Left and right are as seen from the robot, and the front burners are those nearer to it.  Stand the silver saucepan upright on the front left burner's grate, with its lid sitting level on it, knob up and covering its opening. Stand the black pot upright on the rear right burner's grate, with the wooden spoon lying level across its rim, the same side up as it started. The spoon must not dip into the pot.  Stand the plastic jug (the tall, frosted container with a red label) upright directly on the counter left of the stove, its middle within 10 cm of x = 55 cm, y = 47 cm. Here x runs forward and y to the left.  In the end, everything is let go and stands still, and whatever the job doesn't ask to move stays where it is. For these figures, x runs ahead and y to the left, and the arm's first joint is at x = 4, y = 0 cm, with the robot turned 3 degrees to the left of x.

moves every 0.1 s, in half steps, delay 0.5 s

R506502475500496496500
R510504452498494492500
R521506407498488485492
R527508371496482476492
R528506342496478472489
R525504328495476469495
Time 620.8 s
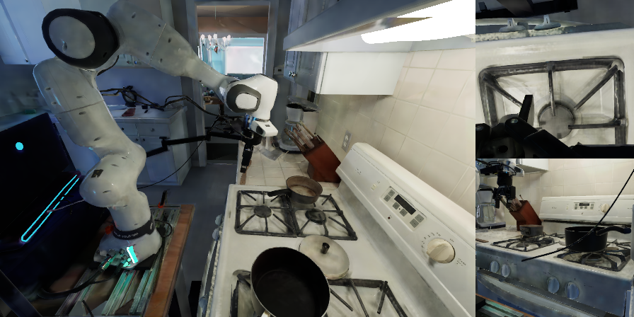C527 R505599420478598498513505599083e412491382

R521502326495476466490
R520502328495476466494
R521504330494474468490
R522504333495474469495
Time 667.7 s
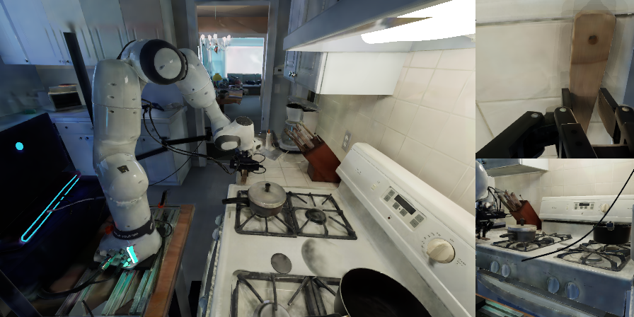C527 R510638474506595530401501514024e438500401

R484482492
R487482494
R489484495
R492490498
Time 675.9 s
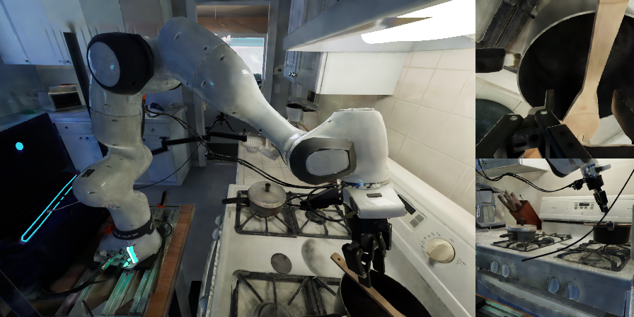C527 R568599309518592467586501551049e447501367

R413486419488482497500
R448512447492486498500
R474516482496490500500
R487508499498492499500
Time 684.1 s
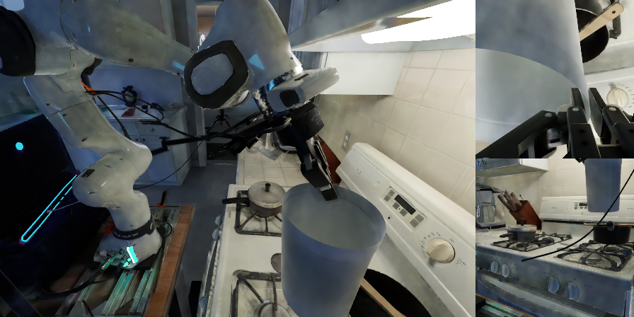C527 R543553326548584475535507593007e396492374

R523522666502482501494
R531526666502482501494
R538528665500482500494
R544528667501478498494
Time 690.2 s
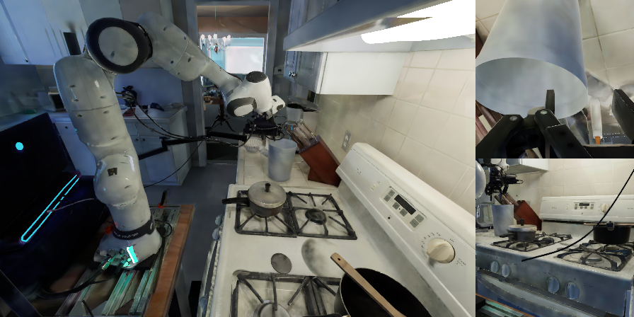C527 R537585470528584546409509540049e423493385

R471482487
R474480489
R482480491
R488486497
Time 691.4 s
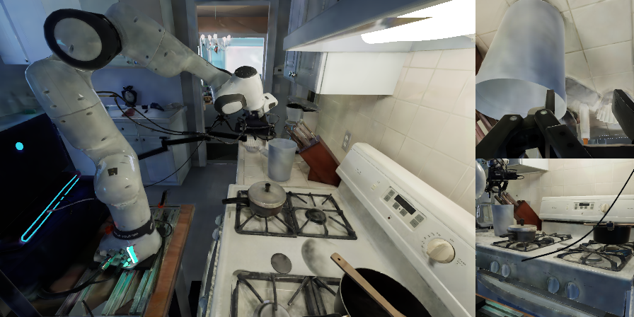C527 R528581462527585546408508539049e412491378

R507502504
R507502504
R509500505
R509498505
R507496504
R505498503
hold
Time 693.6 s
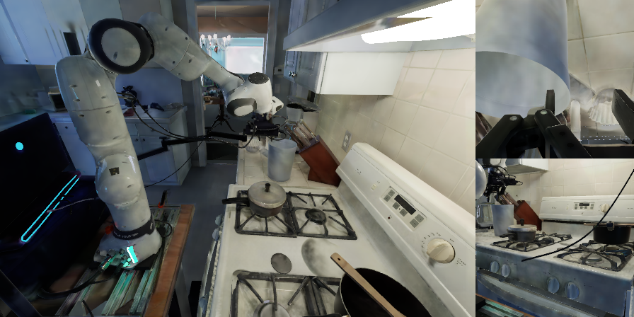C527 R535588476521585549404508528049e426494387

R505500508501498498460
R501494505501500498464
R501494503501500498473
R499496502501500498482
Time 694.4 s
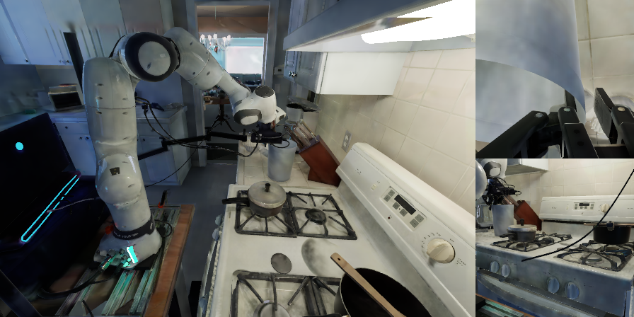C527 R540599484520585549404507526014e437498394

R460480485
R446476477
R452476475
R461478476
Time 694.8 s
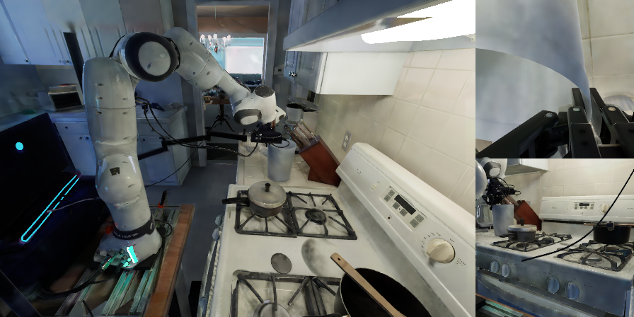C527 R540599484520585549404508526006e437498394

R470482480
R478486482
R483488485
R487490487
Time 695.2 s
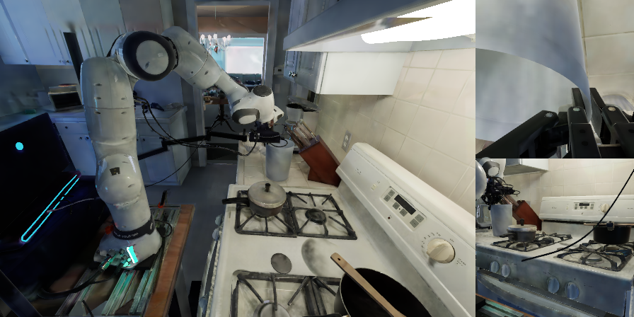C527 R536598485519585549403507525006e435497393

R491490492
R496494495
hold
hold
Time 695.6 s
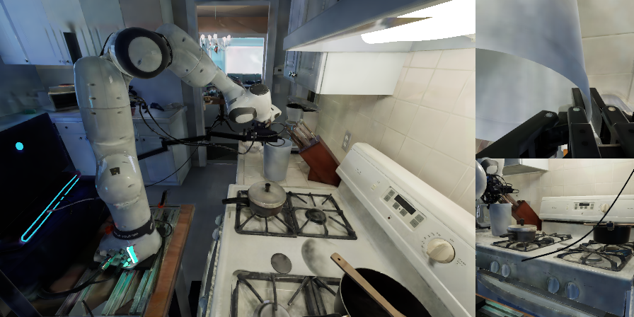C527 R534597483519585549403508525006e432496391

R503504502
R503504502
R503504502
R502502504
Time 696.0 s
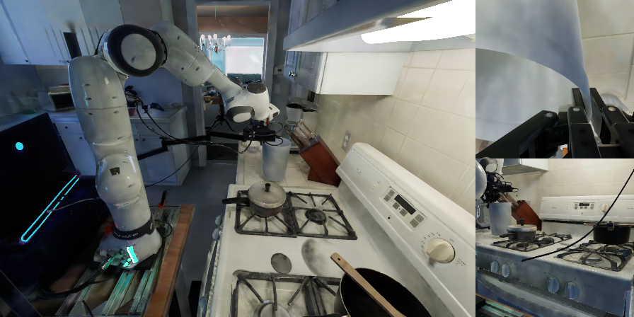C527 R532595482520585549404508526006e430495390

R502502504
R502502504
R502502504
R505502503
R504510505
R504516505
R506520506
R506522506
R504516505
R504510505
R504504505
R504500505
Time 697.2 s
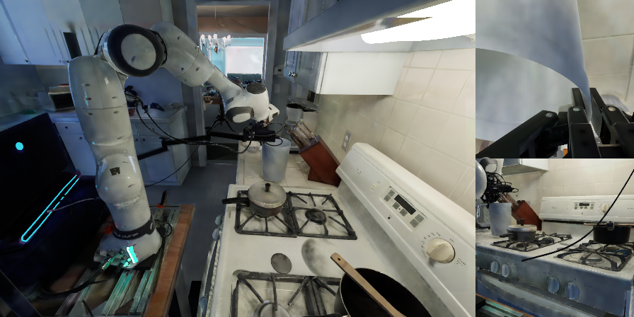C527 R532596482520585549404508526006e430495390

R502500504
R502500504
R502500504
R503500502
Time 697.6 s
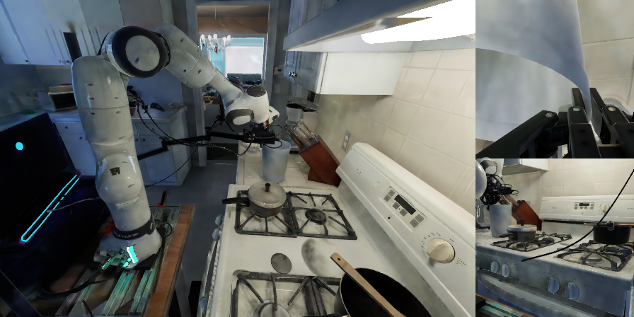C527 R532599482520585548404507527006e431495391

R503500502
R503500502
R503500502
hold
hold
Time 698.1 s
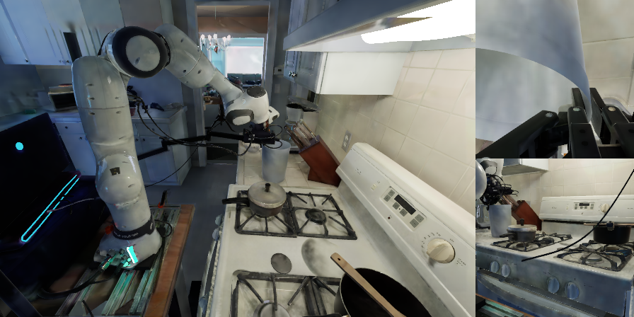C527 R532599482520585549404507526006e431495391

hold
hold
hold
R500498500500500500540
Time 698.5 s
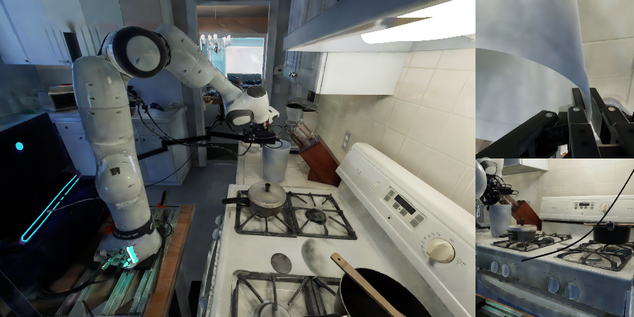C527 R533599482520585549404508526006e432496391

R502498501500500500540
R502496501500500500540
R498498499500500500532
R490480485499500502523
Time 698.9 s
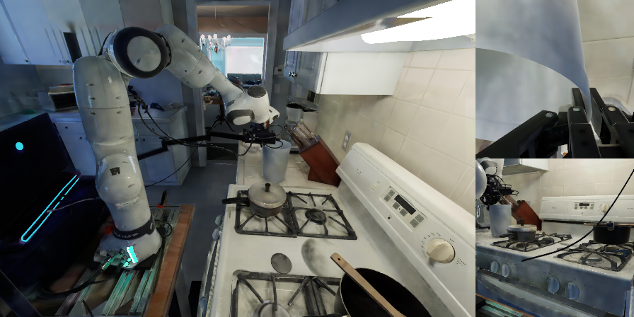C527 R533599483520585549404508526006e432496392

R485460470499500502514
R490424459499500497500
R493394449499500495500
R517392468497500486489
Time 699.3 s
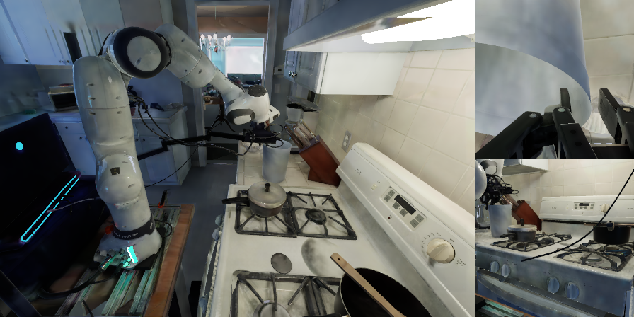C527 R533598483520584549404508526030e432496392

R539402493494502482489
R560422517495504478484
R575438534494506475492
R587446546495508474485
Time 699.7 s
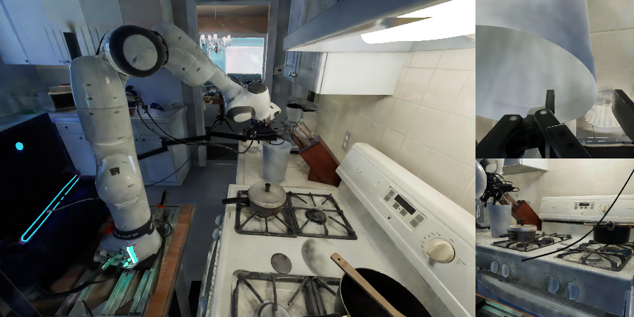C527 R536590482524583551404511526049e429495390

R593452554495508474493
R593464570488508477487
R591474581482506480492
R579492597476508485487
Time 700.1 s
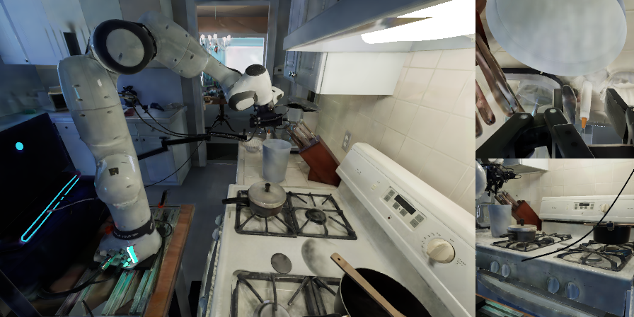C527 R543574482534580550406524526029e427494388

R571508604471508490493
R560528602464508497490
R556538597459508498495
R550550572458506503495
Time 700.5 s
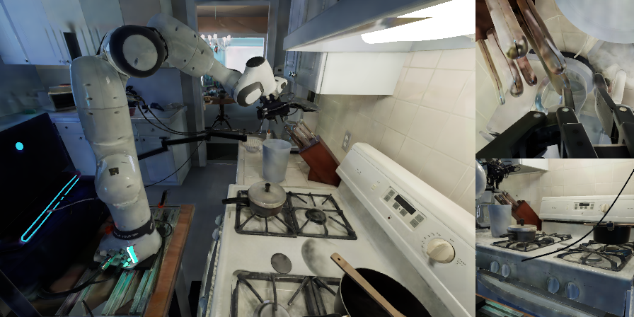C527 R554567489545576546411537526017e432496392

R545558549459504506500
R540566522464502509500
R536568503466502510500
R530564493468498511500
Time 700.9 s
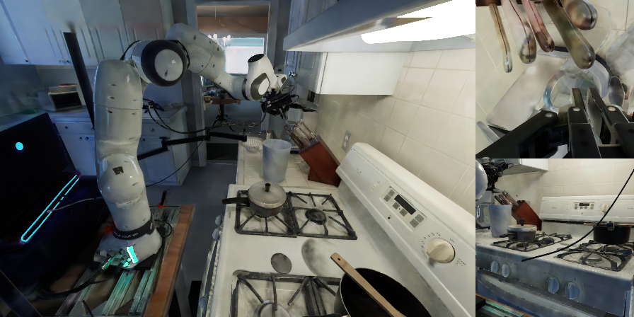C527 R561567504550579536414546521004e442502401

R523560488469496509500
R519538488475498506500
R513520489483500501500
R510506487488502500500
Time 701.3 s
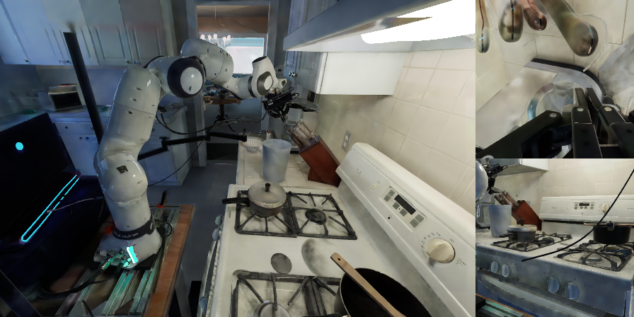C527 R564576513547586522412545512001e451511412

R507500485489504498500
R506498483491504499500
R504500481491504499500
R504500486493504500500
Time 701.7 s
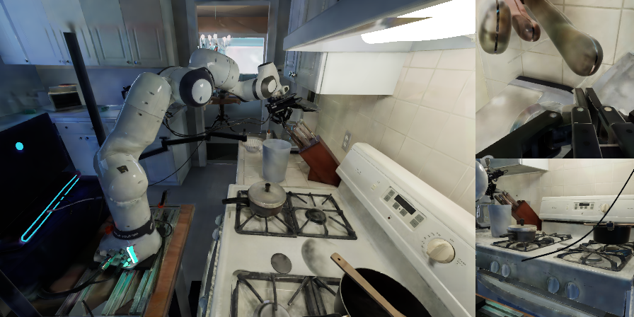C527 R566584514542590514409541504001e455518417

R503502490494504499500
R503502495
hold
hold
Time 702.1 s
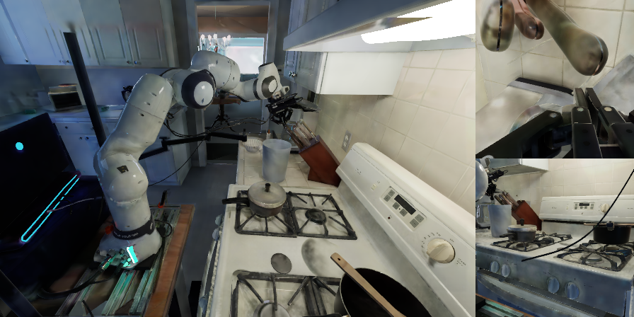C527 R567584514542590513409541503001e456520418

hold
hold
hold
R496500488
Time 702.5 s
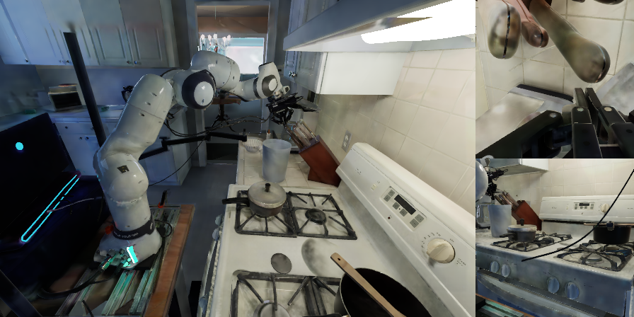C527 R567585512542590509409542503001e456520418

R493500477
R491500469
R488500462
R484498457
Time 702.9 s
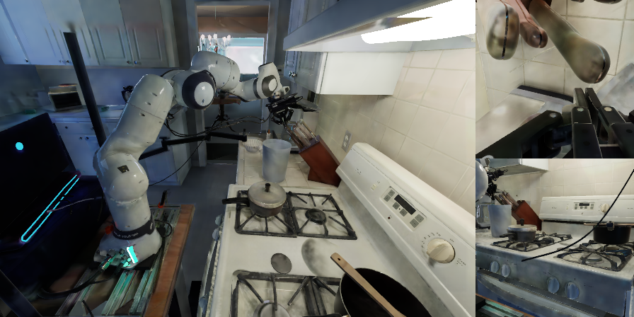C527 R568585512542590509409542504001e456520418

R482496456
R479494457
R478494459
R477496458
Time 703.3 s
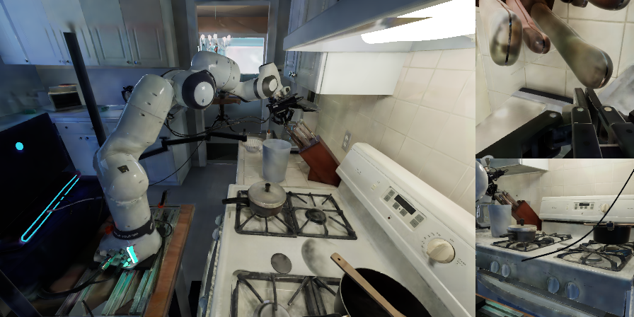C527 R568585511542590508409542504001e456520418

R478498456
R477498449
R479500445
R479500443
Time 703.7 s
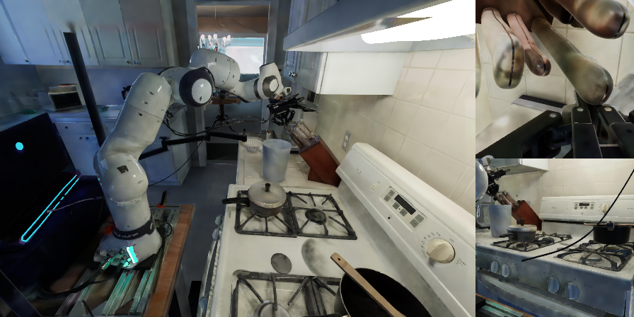C527 R568585506542590508409542505001e455517416

R481500442
R483502447
R485502456
R484504465
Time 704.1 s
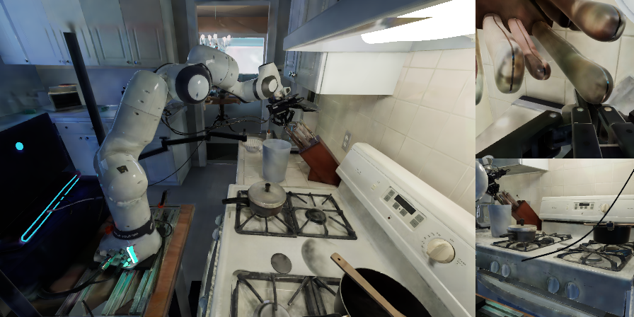C527 R567585504543590508410542505001e454515414

R484504472
R484504476502494501500
R484504476502494501500
R483506478
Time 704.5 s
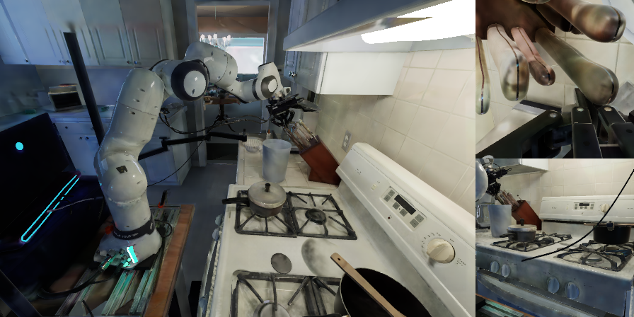C527 R566584500543590508410542506001e452513411

R481512481
R479520488497498505500
R483522494
R487520502
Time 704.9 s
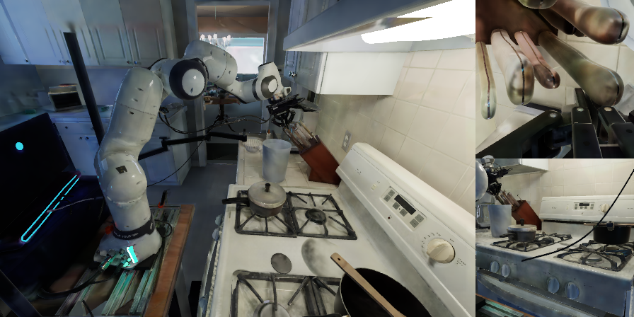C527 R567583499543590509410543506001e452512410

R495516504
R501510503
R505504503
R508500502
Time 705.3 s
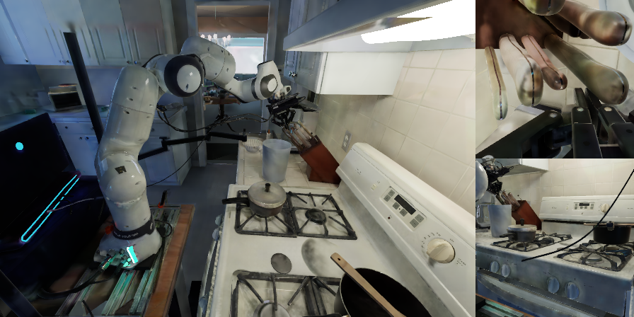C527 R565582497544589510410543504001e450509408

R508500502
R508500502
R508500502
R508500502
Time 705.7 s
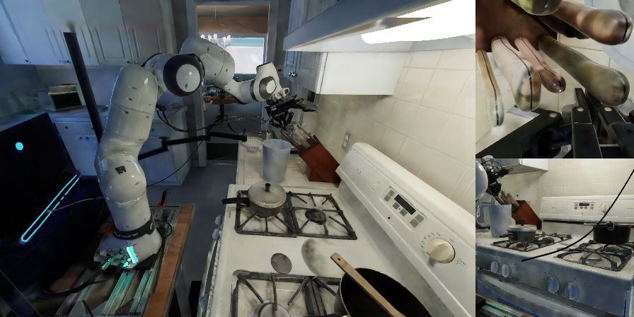C527 R563585497542590509409542503001e450509408

R508500502
R507500504
R505500503
R502500504
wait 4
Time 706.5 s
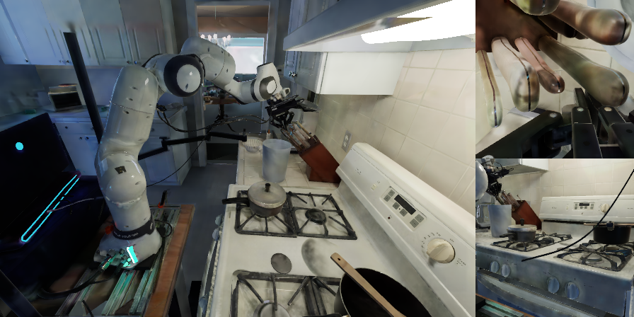C527 R564585496542590509409542504001e450509408

hold
hold
hold
hold
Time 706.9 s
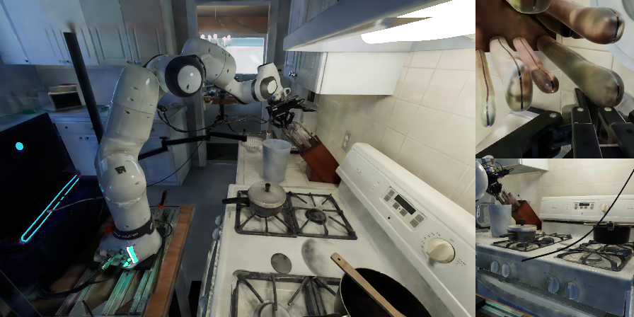C527 R565585497542590509409542504001e450510408

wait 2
R502496501
R502496501
R504494512
R508492526
R506476532
R504460533
R500440523502500501514
R496426514
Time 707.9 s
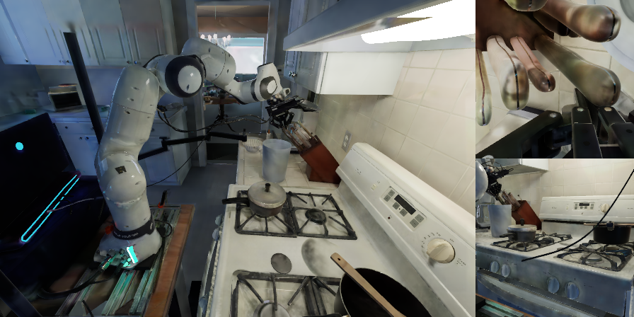C527 R564585497542590509409542504001e450510409

R490420501502504501522
R484416492502504501514
R478424487502506504534
R475430483502506504527
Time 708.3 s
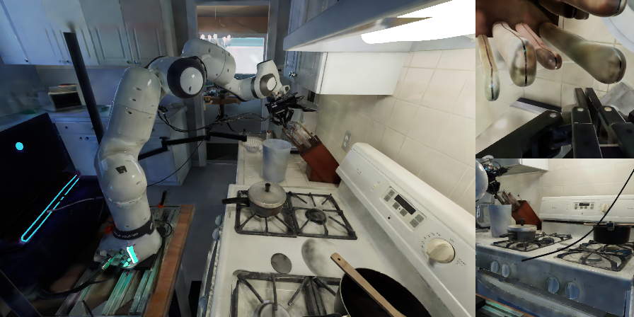C527 R564581501542590509409542503002e451511410

R478454487502504504520
R482474491502504504511
R485492493
R486498496
